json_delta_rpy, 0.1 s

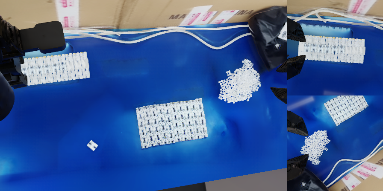R 266 -285 141, 18 29 -94, 86 -51 0, 44. L 367 286 49, 1 -11 -99, -100 -9 0, 30. Camera 184 179 851, 11 -20 -97, -14 -97 19

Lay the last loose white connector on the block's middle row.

{"right": {"grip": 0.48}, "left": {"position": {"x": -11.6, "y": -9.1, "z": 4.3}, "rotation": {"roll": 0.8, "pitch": 0.2, "yaw": 2.4}, "grip": 0.42}}
